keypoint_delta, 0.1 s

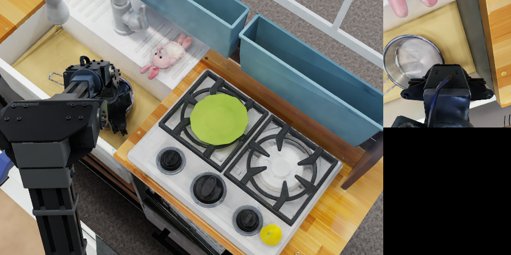R -141 811 344, 1 100 -8, 50 -8 -86, 26. Camera 753, 0 93 38, 100 0 0

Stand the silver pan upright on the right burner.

R502517499502500497497501505
